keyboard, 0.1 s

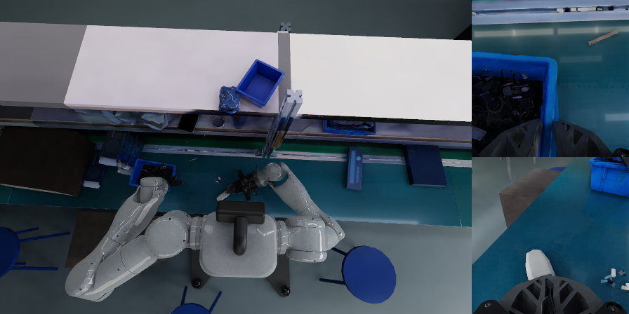R -31 1121 176, -83 49 -26, -29 0 96, 0. L -304 1094 239, 4 91 42, 100 0 -9, 9. Camera 1160, 0 95 30, 100 0 0

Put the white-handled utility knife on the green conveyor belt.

R> w1 L> x9
